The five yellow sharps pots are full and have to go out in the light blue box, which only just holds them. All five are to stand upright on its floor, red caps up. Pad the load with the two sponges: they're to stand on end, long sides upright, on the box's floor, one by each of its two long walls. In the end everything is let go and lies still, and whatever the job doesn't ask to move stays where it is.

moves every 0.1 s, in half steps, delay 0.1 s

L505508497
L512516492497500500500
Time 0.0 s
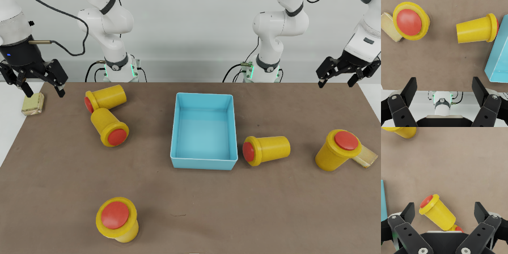C553 R400629365505599487400506506088e398585491 L604634383500600508400500496088e602585494

L528538482493500499500
L546560474487500500500
L570586465480498499500
L584602464473500498500
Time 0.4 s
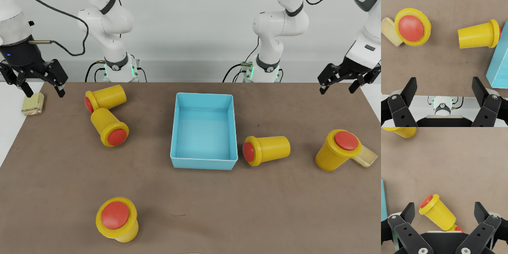C553 R400629365505599487400506506088e398585491 L607639379500600504400500495088e603585494

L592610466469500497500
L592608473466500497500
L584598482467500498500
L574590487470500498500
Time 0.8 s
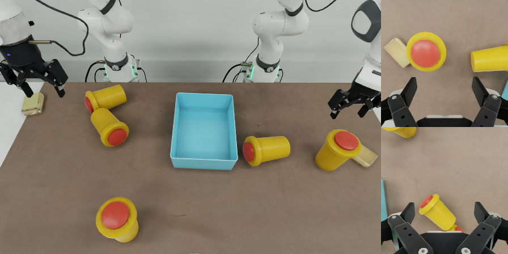C553 R400629365505599487400506506088e398585491 L620657369501599489400500493088e604585495

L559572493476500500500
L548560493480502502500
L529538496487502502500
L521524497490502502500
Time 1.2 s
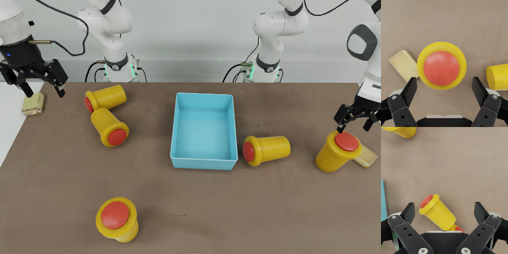C553 R400629365505599487400506506088e398585491 L631669366503597477400502492088e606584496

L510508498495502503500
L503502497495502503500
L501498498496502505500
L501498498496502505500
